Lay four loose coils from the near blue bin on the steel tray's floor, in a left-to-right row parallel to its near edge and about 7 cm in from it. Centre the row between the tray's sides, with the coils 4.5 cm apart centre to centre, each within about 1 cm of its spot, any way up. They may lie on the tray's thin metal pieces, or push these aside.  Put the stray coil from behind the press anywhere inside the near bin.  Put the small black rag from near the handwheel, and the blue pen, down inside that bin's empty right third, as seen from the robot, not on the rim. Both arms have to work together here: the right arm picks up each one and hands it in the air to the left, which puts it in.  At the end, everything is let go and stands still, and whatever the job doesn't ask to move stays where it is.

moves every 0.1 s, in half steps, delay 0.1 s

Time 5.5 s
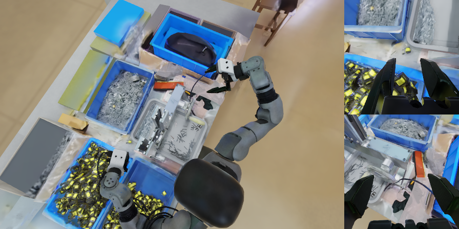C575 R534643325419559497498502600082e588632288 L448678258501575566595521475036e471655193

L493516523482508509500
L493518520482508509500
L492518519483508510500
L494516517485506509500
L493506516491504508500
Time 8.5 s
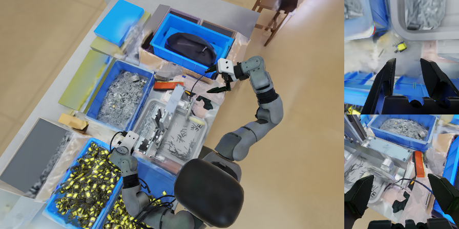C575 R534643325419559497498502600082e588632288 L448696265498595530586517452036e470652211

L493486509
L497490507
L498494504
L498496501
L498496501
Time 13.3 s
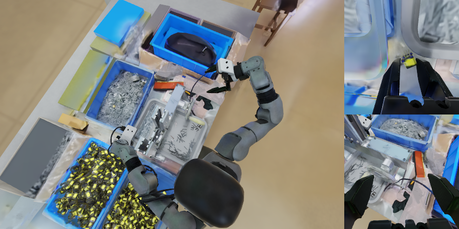C575 R534643325419559497498502600082e588632288 L446706270501597522592508461022e478650228

L500498500500500500494
L501500502500500500494
L499502498498500501494
L493502497498502501504
L496490493
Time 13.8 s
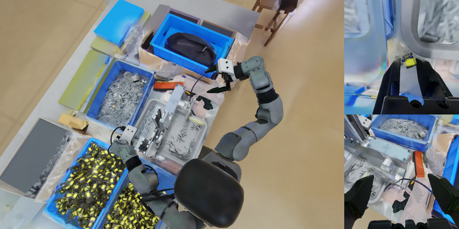C575 R534643325419559497498502600082e588632288 L446706270501597522592508461022e478649228

L499480491
L506468494
L510476501
L503476498
L503474498
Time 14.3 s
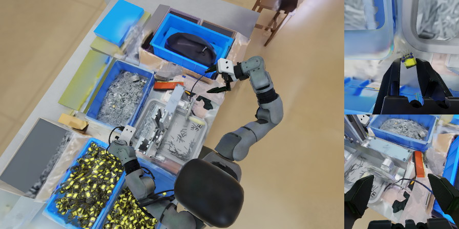C575 R534643325419559497498502600082e588632288 L447702270501597522591508460022e475649225

L499466498
L500464500
L497464499
L497470499
L497470499
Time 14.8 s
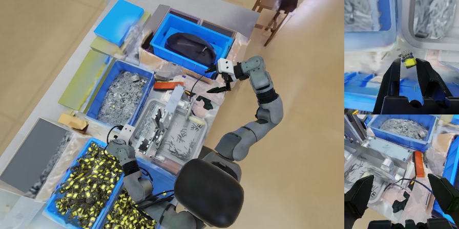C575 R534643325419559497498502600082e588632288 L447696270501598522591508460022e473647223

L499468498
L497464499
L497464499
L497464499
L499472498
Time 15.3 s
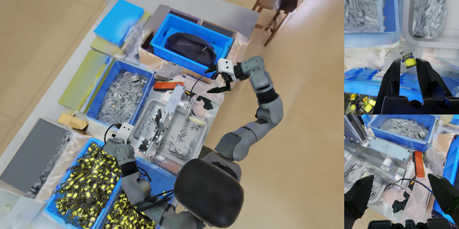C575 R534643325419559497498502600082e588632288 L447688270501598522591508460022e472644223

L499482498
L496492498
L495496499501498502504
L495496499
L496496498501498502504
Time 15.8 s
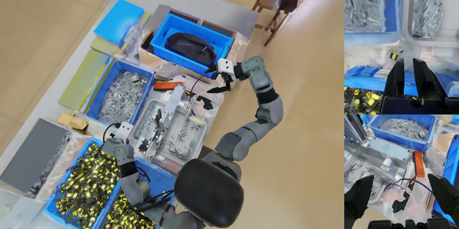C575 R534643325419559497498502600082e588632288 L447686270502598522591507460013e472643223

L500500500500500500504
L500500500500500500504
L500502500500500500504
L500500500500500500504
L500500500500500500504
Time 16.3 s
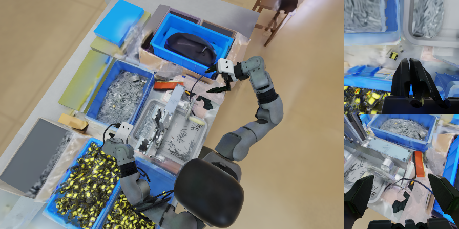C575 R534643325419559497498502600082e588632288 L447686270501598522591508460001e472643223

L500500500500500500504
hold
hold
L492504502505486497530
L487510505510472497530
L481514507511462496519
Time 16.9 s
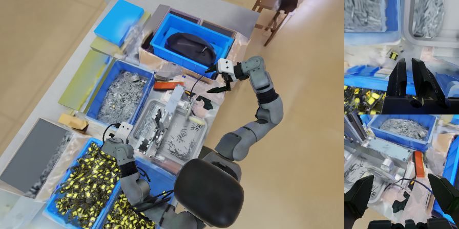C575 R534643325419559497498502600082e588632288 L446687270500597524594508466027e472643223

L481516507511460496500
L480516505511458496500
L480518502510460497500
L487514501507472496500
L488512500505474497500
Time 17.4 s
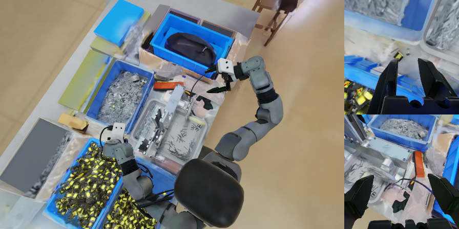C575 R534643325419559497498502600082e588632288 L442690271494595530599508493029e474644226

L488512500505472497500
L489514502503474498500
L488512500503474498500
L488510500503474501500
L491508501503474501500
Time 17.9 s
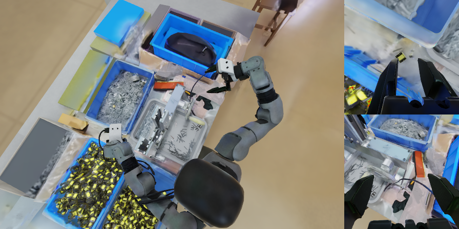C575 R534643325419559497498502600082e588632288 L440692271490595531599507511029e476644228

L496506500503482501500
L495504499503482501500
L493504500502480503500
L496508500502476503500
L497508499501482502500
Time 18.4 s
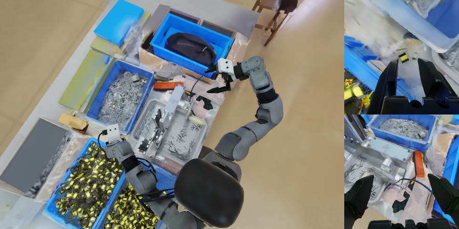C575 R534643325419559497498502600082e588632288 L438694271483594531596508528029e477644230

L496506498503476501500
L495506499501472502500
L497506499501476502500
L498508497501472502500
L496504498502466503500
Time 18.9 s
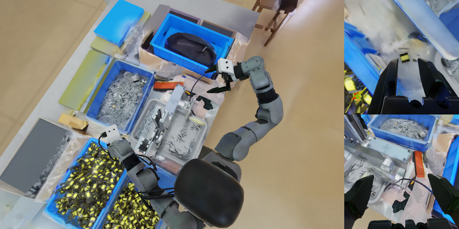C575 R534643325419559497498502600082e588632288 L437696270476593527588509546029e478644231

L500504500504462502500
L499504498504460502500
L497502499504460502500
L500500500504460502500
L499500498505460501500
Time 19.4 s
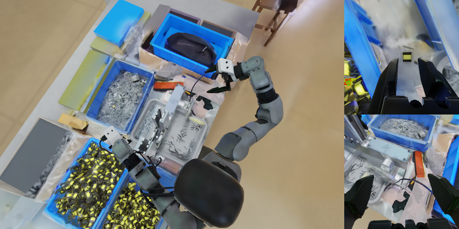C575 R534643325419559497498502600082e588632288 L437697269468592521573510568029e479645232

L497496502507460503500
L496496500507458503500
L496498500504458502500
L494496501504472502500
L496496500501488502500
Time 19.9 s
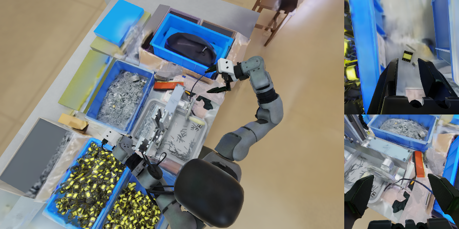C575 R534643325419559497498502600082e588632288 L437697269461591512548509587029e481647233

L498496504
L499494503
L499494503
L498494504
hold
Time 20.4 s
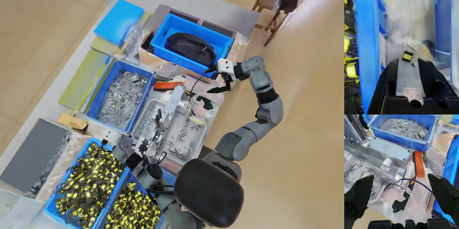C575 R534643325419559497498502600082e588632288 L437697269461591512547508588029e481647233

hold
L496496500
L497496499
hold
hold
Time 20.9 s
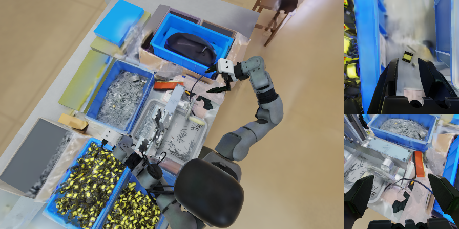C575 R534643325419559497498502600082e588632288 L436696269460591513547509588029e481647233

L502504499
L502504499
L502512499
L500514500
L502518499501500502500
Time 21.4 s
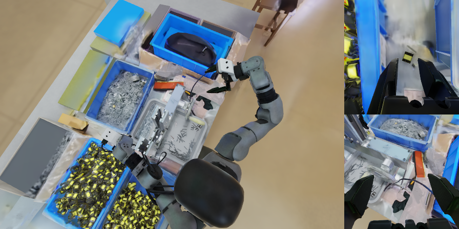C575 R534643325419559497498502600082e588632288 L437698269460591512547509588029e481648233

L499518498
L498512501502502503500
L495510499
L496510498
L497508499
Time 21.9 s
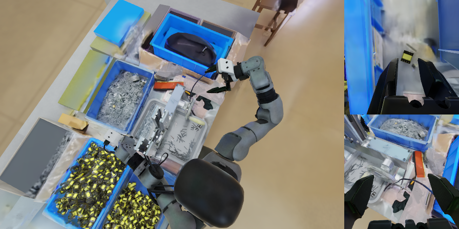C575 R534643325419559497498502600082e588632288 L437701269460591513548508588029e482650233

L498510497
L498512497
L499512498
L498512497
L497508499
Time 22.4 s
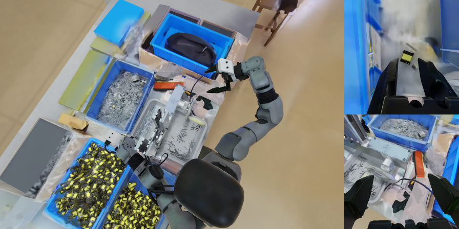C575 R534643325419559497498502600082e588632288 L437703269460591513548508588029e482650233

L498510497
L498512497
L498512497
L498512497
L496508498
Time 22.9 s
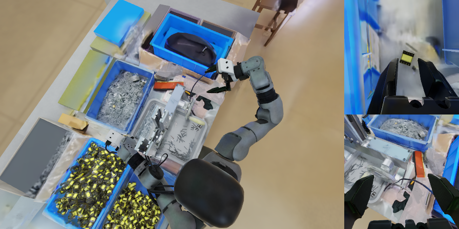C575 R534643325419559497498502600082e588632288 L437705269460590514548508588029e482650233

L498506497
L500506496e502508499
L501506495
L501506495e503510498
L502506496
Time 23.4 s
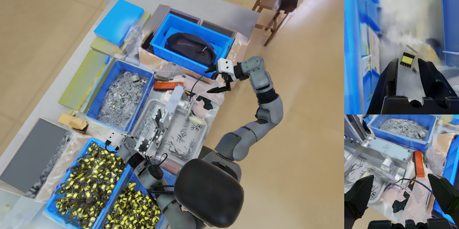C575 R534643325419559497498502600082e588632288 L437705269458590514548509587029e482650233

L502506496
L502506496
L502504496
L502504496
L501504497
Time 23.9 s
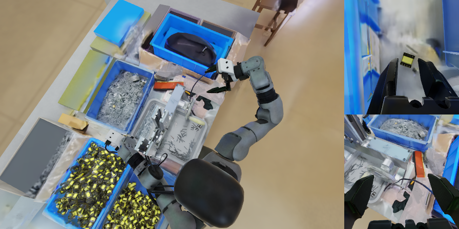C575 R534643325419559497498502600082e588632288 L437705269458590514548509587029e482650233

L502504499
L502504496e502508499
L501504497e503512498
hold
L501504497
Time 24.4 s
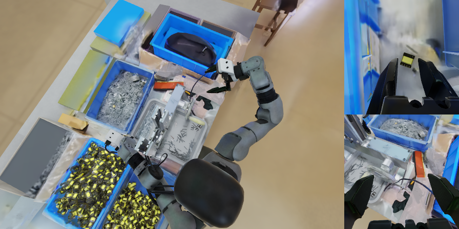C575 R534643325419559497498502600082e588632288 L437705269459590514548509587030e482650233

L501504497
L501504497e503510498
L501504497e503512498
L501504497e503512498
L501504497
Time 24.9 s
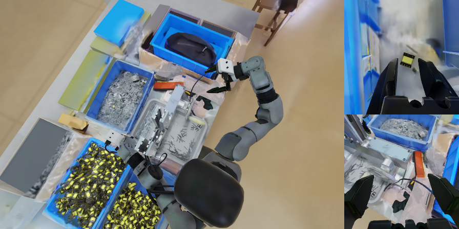C575 R534643325419559497498502600082e588632288 L437705269459590514548509587030e482649233

L501504497e503512498
L501504497500500500493e504512500
L501504497500500500493e504512500
L500504496500500500486
L500504493499500498486
L498506489497498499488
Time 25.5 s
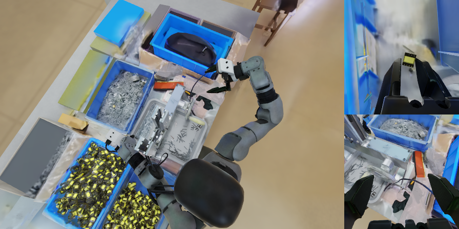C575 R534643325419559497498502600082e588632288 L437705271459590516549506587018e482650233

L498506489497498499489
L498506489496498500493
L498506489496498500493
L498494489496498500493
L498482489
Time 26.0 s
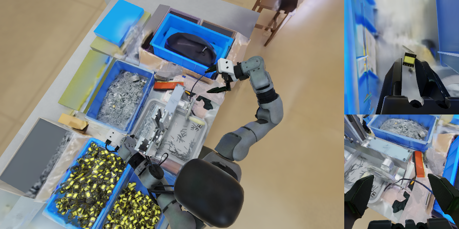C575 R534643325419559497498502600082e588632288 L437705270459590516548507587018e482650233

L497470490496500498490
L496460500
L493452509
L493450511
L494460513
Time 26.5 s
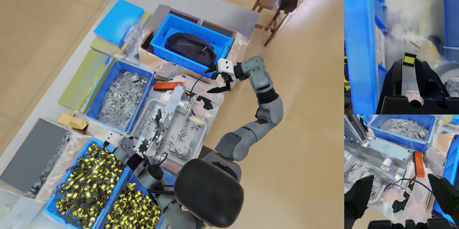C575 R534643325419559497498502600082e588632288 L437701267462592512548509587018e482649233

L496460512503502501490
L496456509502504499490
L498454508501506497490
L501456506499506498490
L501456506500506500490
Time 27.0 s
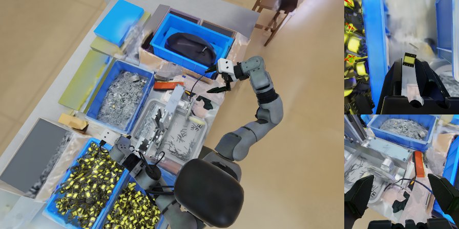C575 R534643325419559497498502600082e588632288 L437694267464593512550508586018e480644233

L501456506500508500490
L497456507
L495466508
L501480509e497480499
L496482509e497482499
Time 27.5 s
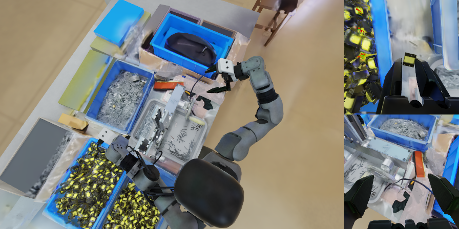C575 R534643325419559497498502600082e588632288 L438689267467594512553508584018e479641233

L494482510e497482499
L492484507e497482499
L494484510e498484501
L493486509e498484501
L496490505e497484499
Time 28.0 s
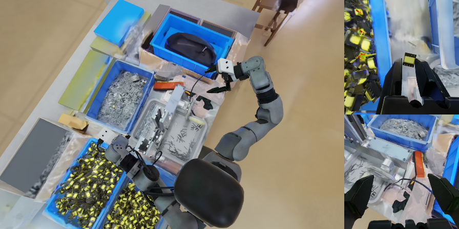C575 R534643325419559497498502600082e588632288 L437688268466593513553508584018e479640233

L498496501
Le497490499
Le497488499
Le497488499
Le497488499
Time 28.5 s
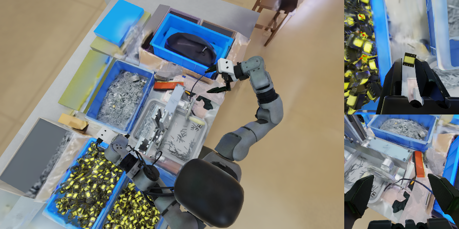C575 R534643325419559497498502600082e588632288 L437687268465593513553508584018e479640233

L495498508504514500490e494490494
L490496515510528501490e492494491
L491494512511538503490
L494490513511542503490
L499486510508542502490
L501484509508542502490
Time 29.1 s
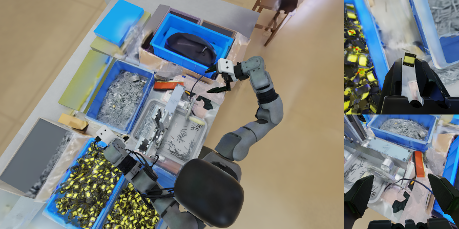C575 R534643325419559497498502600082e588632288 L436686271470591528570501571018e477640231

L505486509508544502490
L506484506507544500490
L512480504505546501490
L515480502505546501490
L518480499505546501490
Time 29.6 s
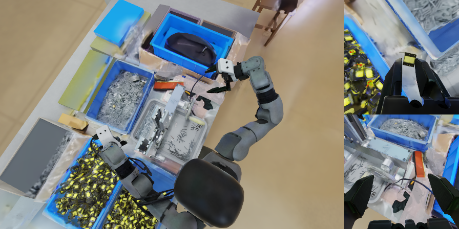C575 R534643325419559497498502600082e588632288 L436682271481589541590499543018e473642225

L523482496503546498490
L524482490503544498490
L527482486503542498490
L520486490503530498490
L522488489502528499490
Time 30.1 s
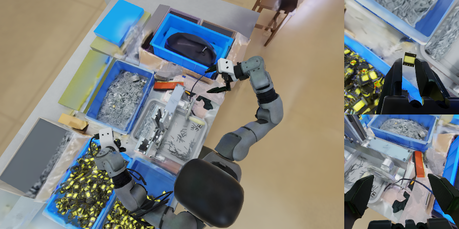C575 R534643325419559497498502600082e588632288 L440679268495589546599498514018e469642217

L522488487502528499490
L518484483503528501490
L520484483504528500490
L521486481504528500490
L523486479503528501490
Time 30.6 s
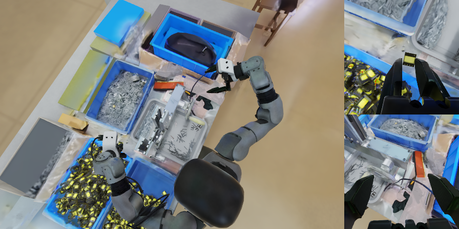C575 R534643325419559497498502600082e588632288 L444677264504589546600498496018e467641211

L516488488503520501490
L516488488503518501490
L518488483504520500490
L519486477503522501490
L517486485503520501490
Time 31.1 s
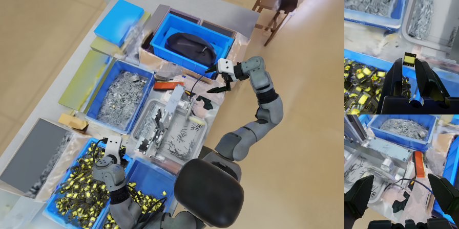C575 R534643325419559497498502600082e588632288 L448676259511589544597499477018e466641204

L517488485503520501490
L518488480504520502490
L518488475504522502490
L517488481504520502490
L516490484504520502490
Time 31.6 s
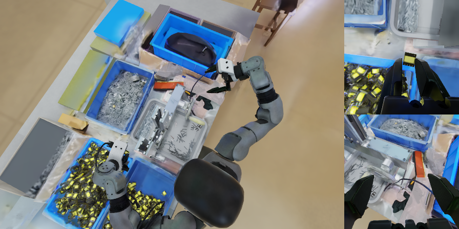C575 R534643325419559497498502600082e588632288 L452675255516590541592501462018e466640198

L515492479502520503490
L518492475503522505490e503484466
L515492479503518505490e503482470
L517496481502518503490
L518498483502520503490
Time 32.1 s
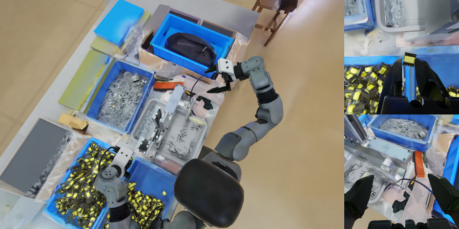C575 R534643325419559497498502600082e588632288 L457675249520591537585502448018e467638192

L513498476501522506490
L513498478503520505490
L511500479502520508490
L511502479502520508490
L507504477502520511490
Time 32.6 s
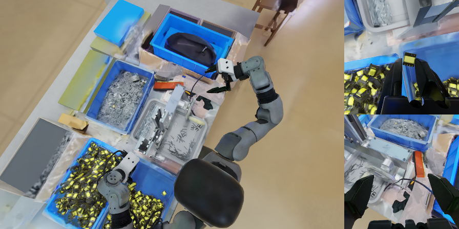C575 R534643325419559497498502600082e588632288 L461677244523592532576504435018e468637187

L505504481501516509490e507486477
L503508482502518511490e507484480
L506512483502520511490
L509518480500522512490
L504510488501516509490
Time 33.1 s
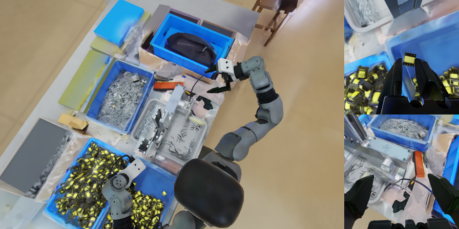C575 R534643325419559497498502600082e588632288 L464680238522594527564507423018e470636182

L498512489500516512490
L496516489501518513490
L496522486500520516490
L495514491503514512490
L494516494503514512490
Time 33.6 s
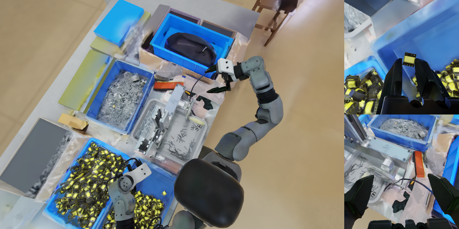C575 R534643325419559497498502600082e588632288 L465685235518596522551510414018e471636180

L493520492502516515490
L492524491501520518490
L491516493501514513490
L490516494501514513490
L488520496502514515490
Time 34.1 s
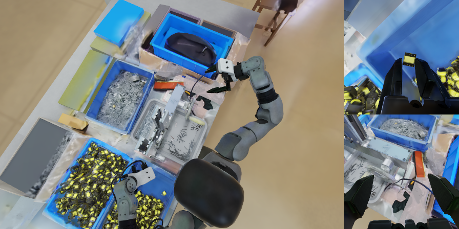C575 R534643325419559497498502600082e588632288 L466690233513597519539513409018e471638179

L487522494502516515490
L487518494502514515490
L485516495503514512490
L485516498503512512490
L485516498503510512490
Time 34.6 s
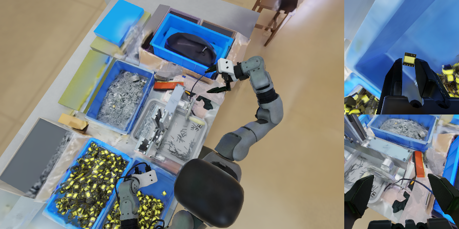C575 R534643325419559497498502600082e588632288 L466695232508598518524516404018e472639178

L483514499503508512490
L486512499502508511490
L486510499502506511490
L486508499502504508490
L487508498501504506490
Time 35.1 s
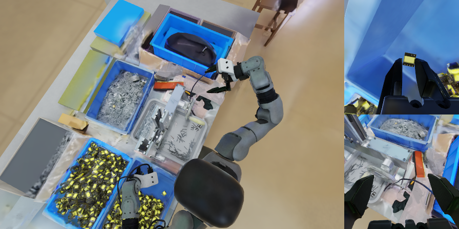C575 R534643325419559497498502600082e588632288 L465698231503598518517518403018e472640178

L487506498501504506490
L487508498501504506490
L487508498502504508490
L487508498502504508490
L488508500502504508490
